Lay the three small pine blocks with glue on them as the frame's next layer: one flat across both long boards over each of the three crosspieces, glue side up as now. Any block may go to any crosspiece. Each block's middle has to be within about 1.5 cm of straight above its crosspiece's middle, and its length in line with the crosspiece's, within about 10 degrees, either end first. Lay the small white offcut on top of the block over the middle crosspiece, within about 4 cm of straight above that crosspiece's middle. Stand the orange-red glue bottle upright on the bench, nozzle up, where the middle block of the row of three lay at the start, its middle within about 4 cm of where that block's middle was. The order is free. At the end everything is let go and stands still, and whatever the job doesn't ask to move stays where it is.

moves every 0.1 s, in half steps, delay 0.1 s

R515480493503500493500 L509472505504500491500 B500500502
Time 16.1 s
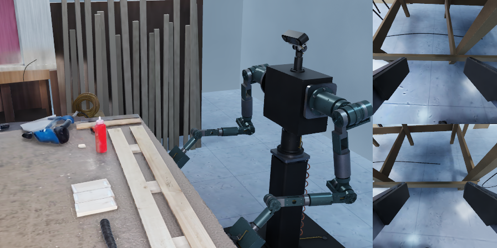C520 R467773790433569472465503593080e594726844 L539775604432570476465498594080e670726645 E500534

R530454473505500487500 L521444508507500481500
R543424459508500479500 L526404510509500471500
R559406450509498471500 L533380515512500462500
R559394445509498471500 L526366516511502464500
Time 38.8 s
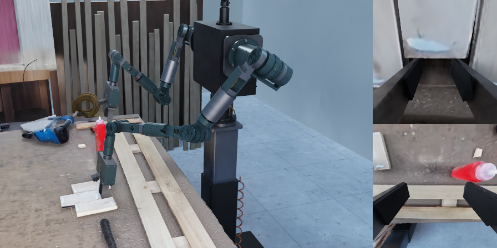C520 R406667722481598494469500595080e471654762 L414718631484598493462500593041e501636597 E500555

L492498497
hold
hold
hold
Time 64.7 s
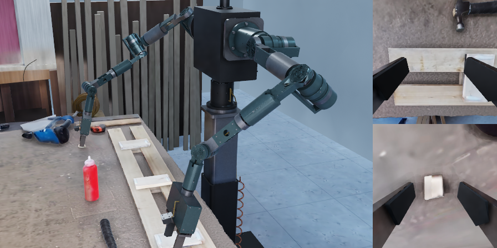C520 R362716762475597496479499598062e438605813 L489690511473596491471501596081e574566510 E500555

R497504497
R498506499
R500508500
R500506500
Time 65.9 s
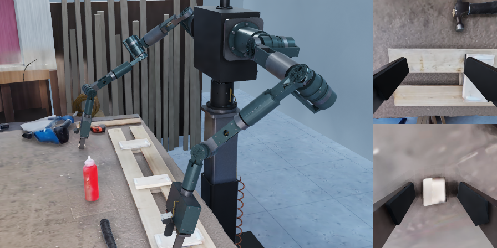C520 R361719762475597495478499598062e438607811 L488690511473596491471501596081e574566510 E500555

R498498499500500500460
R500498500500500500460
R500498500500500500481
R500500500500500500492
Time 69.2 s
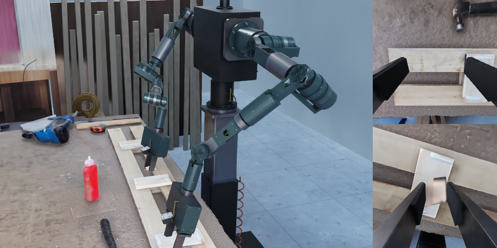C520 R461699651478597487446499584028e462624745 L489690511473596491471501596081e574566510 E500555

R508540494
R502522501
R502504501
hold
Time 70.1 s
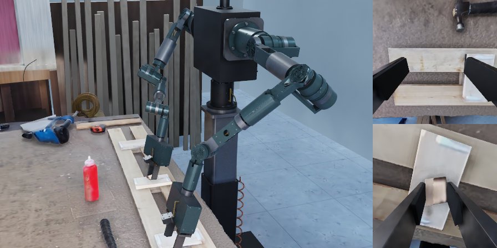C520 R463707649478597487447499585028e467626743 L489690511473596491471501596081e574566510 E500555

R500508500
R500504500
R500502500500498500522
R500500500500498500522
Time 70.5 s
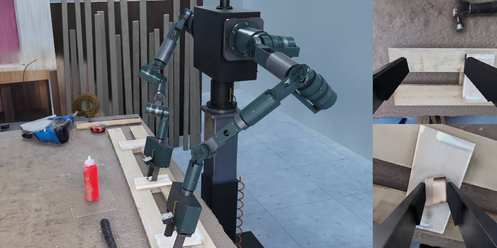C520 R463709649478597487447499585035e467626743 L489690511473596491471501596081e574566510 E500555

R500500500500500500507
hold
R499472502e500504506
R501444503e496502507
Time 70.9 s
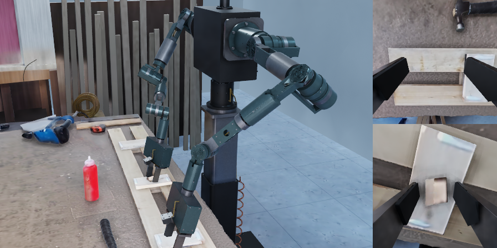C520 R463708650478597487446499584049e467626744 L489690511473596491471501596081e574566510 E500555

R493422527
R482408555
R466434584
R463460601
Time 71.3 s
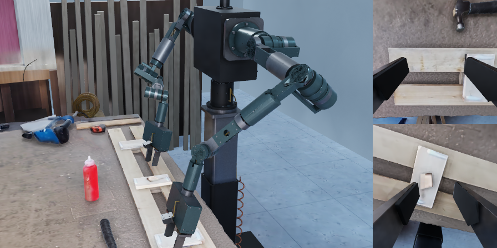C520 R461691658479597487445499584049e461626751 L489690511473596491471501596081e574566510 E500555

R464472596
R472476579
R479482558e490506558
R482488542e497508541
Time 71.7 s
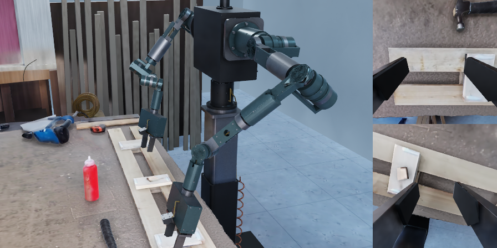C520 R455685676478597487445499584049e453626768 L489690511473596491470501596081e574566510 E500555

R493494521
R498500506
hold
hold
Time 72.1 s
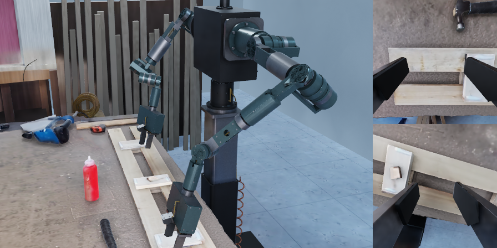C520 R453684681478597487446499584049e452627773 L489690511473596491470501596081e574566510 E500555

hold
hold
hold
hold
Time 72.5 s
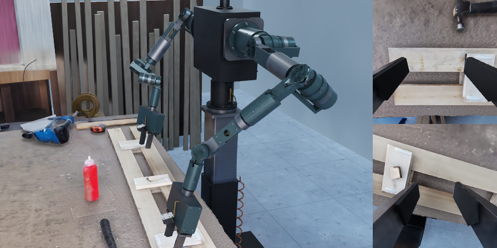C520 R453684681478597487446499584049e452627773 L489690511473596491470501596081e574566510 E500555

hold
hold
hold
hold
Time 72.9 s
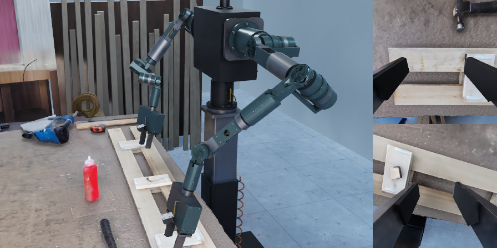C520 R453684681478597487446499584049e452627773 L489690511473596491470501596081e574566510 E500555

hold
hold
hold
hold
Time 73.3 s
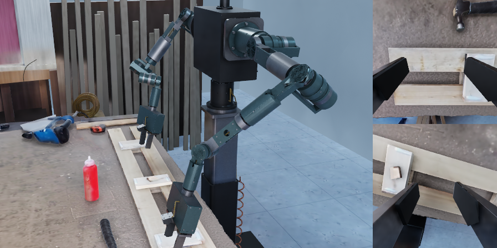C520 R453684681478597487446499584049e452627773 L489690511473596491470501596081e574566510 E500555

done
